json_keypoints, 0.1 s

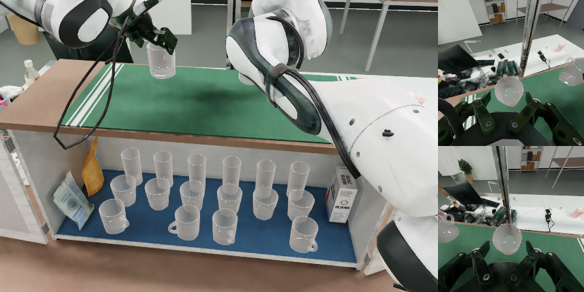R 691 -51 536, 68 9 -73, 12 -99 -1, 88. L 706 207 538, 64 -21 -74, -33 -94 -2, 87. Camera -177 1 903, 79 3 -61, 6 -100 2
{"right": {"points": [609.5, -61.8, 623.4, 684.7, 2.8, 536.9, 698.1, -104.2, 535.9]}, "left": {"points": [628.8, 232.4, 626.2, 688.3, 156.5, 537.0, 723.8, 257.3, 538.9]}}

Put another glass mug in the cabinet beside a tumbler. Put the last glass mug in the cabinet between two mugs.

{"right": {"points": [625.3, -57.1, 615.1, 703.0, 7.3, 530.8, 717.5, -99.6, 531.4]}, "left": {"points": [643.5, 227.1, 619.3, 703.2, 148.2, 532.7, 740.0, 249.1, 532.7]}}
